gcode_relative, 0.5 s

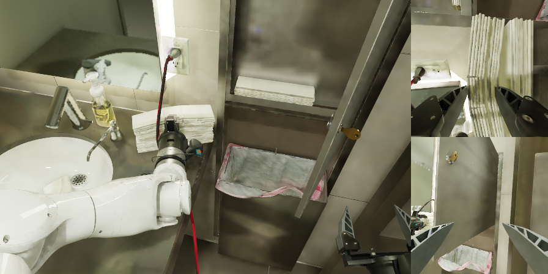R 419 -198 207, 96 18 20, 17 -98 6, 84. L 720 256 90, 97 18 -17, -17 -4 -99, 46. Camera 78 64 712, 69 10 -72, 15 -99 0

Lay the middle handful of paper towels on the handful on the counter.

T2 G91 G1 X0.7 Y1.8 Z-9.0 A-0.3 B0.1 C0.1 S3.5
